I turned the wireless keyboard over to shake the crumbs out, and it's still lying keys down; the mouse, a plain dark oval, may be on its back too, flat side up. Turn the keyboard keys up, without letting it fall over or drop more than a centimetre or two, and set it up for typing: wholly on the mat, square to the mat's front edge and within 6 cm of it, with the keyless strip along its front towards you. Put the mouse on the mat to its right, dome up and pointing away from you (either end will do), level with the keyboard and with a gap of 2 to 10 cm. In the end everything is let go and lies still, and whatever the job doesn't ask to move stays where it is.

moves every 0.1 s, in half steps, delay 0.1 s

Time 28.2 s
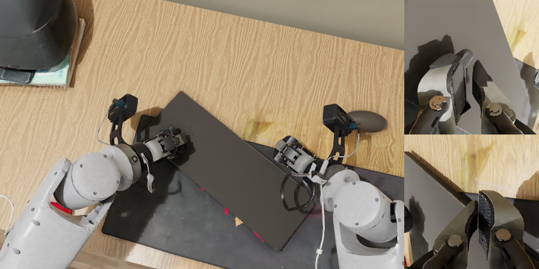C573 R537712306459564565569568475000e569675186 L488711311559564548568428513000e409668212

R532494462502536501500 L484494565505516503500
R533496464502536501500 L483494568505514505500
R534498461500538500500 L489496566507516504500
R534496461500538500500 L490498564507518503500
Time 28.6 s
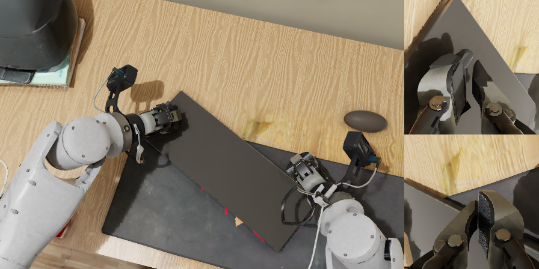C573 R545712299479564574560568458000e562677173 L485711324563564543571429502000e410666225

R530496462500536502500 L489500560507516503500
R530498462500538502500e422492454 L488500556507516504500
R530500462500538500500e413486461 L491500549507518504500
R526502463500538502500 L491500549507518504500
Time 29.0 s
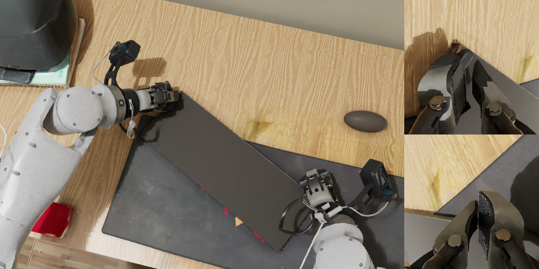C573 R553711291501564577548567443000e550676163 L484712335567564538571431489000e411662237

R529504458500526502500 L494500534505512503500
R527504457500514502500 L499500521502506501500
R530504460500510500500 L502500510502506501500
R521502468500508502500e474486475 L502498508
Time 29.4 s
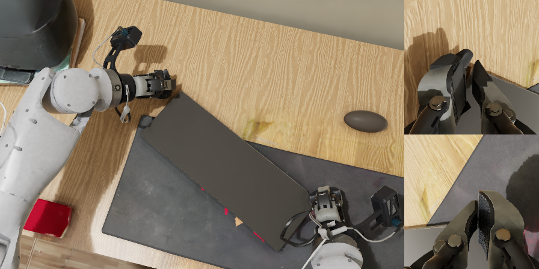C573 R559712283513564576538567436000e541672156 L482713340569564534572433481000e414659245

R514500480e476490485 L501498506
R509502484 L503500503500504500500
R507502484 L503498505
R506504482 L501496506502504500500
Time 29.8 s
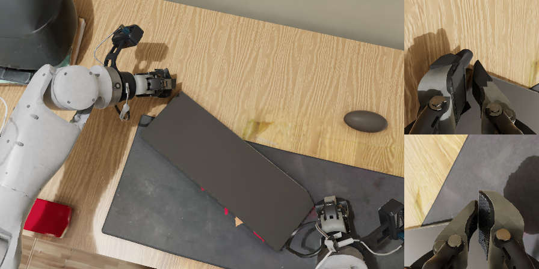C573 R561713279515564575536568436000e538670153 L482714341569564533572433479000e414658246

R505502487 L503498503
R506502488 L501500504
R506500488 L503498503502502500500
R506500488 L503496503
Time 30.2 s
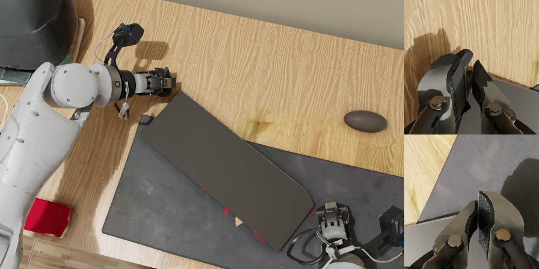C573 R562714276515564575535568436000e537669150 L482714342570564532571433478000e415657247

R506500490 L503498503500502500500
R505498495 L503496503
R503496497 L503496503
R502496501
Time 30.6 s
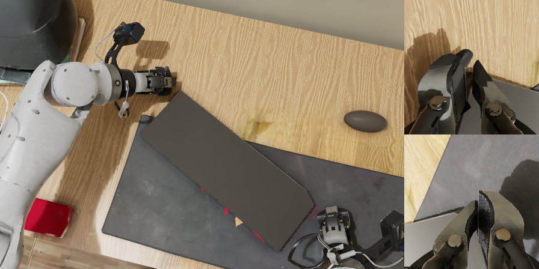C573 R562715274515564575535568435000e537669149 L483714342570564532571434477000e415657248

R502496501
R502496501
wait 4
R498508499 L499508496
R498514499 L500514492
R495520495 L500518492
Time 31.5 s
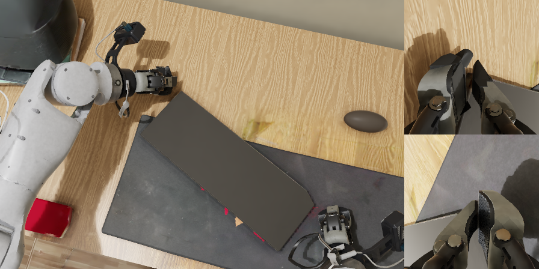C573 R562715275515563576536568436000e537668149 L483714342570564531571434476000e415657248

R495518497 L501516494
R496518499 L500514498
R498516499 L500514498
R498512499 L500510498
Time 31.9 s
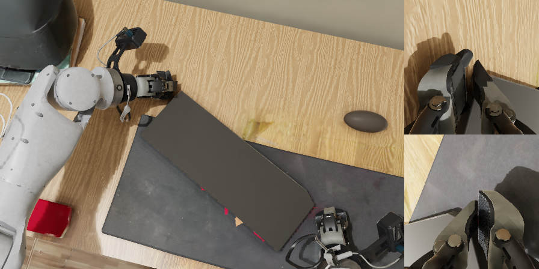C573 R562718274515564576536568436000e537668149 L483717341570564531571434476000e416658248

R498510500 L502506500
R498508500 L500506500
R498506500 L500506500
R498506499 L499504502
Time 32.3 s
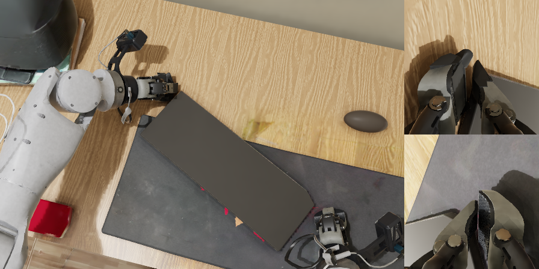C573 R562719274515564576536568436000e537668149 L483719341570564531571434477000e416658248

R500504498
R500504498
R498504499
R498504499
hold
R498504499 L500502500
R498506499
R498506500
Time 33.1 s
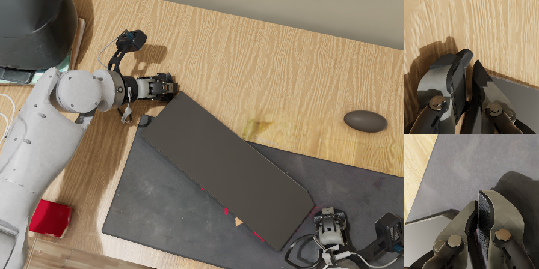C573 R562720274515563576536568436000e536668149 L483719341570564531571433477000e417658248

R500504498
R500504498
R500506498
R500504498
R500504498
R500504498
R500504498
R498504499 L501502498
R496502501 L501500498
R494500501 L505498495
R493498504 L507498494
R489498507 L508498492
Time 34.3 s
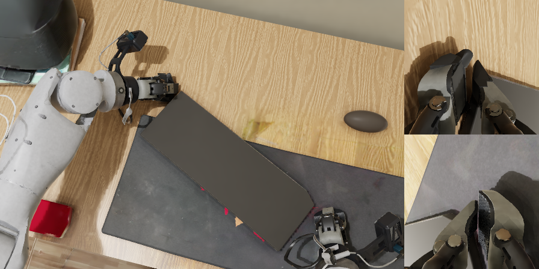C573 R562720274516564575535568436000e536668149 L483719340570564532571434477000e417658247

R484498510 L510496491
R490498509 L510496491
R492498508 L512498491
R490498510 L514498491
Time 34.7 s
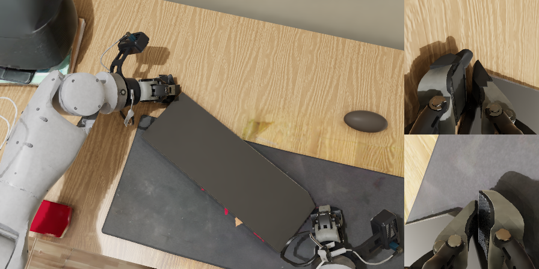C573 R560720275515564575535568435000e536669150 L484719340570564532572434477000e416659246

R488498511 L516498488
R486498509e511504504 L518498488
R500500500500500500500 L500500500500500500500
hold
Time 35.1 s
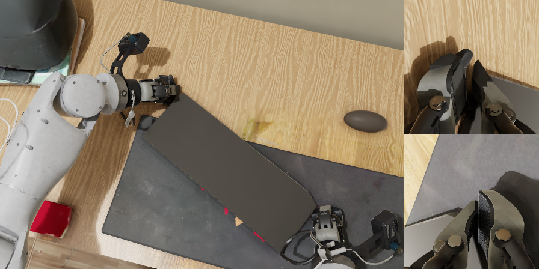C573 R561720275517564575535567434000e536669150 L484719339569565533572434477000e416659246

hold
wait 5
R498498500500498502500 L502498501500502498500
R495496503 L505498497
R493496506 L509498494
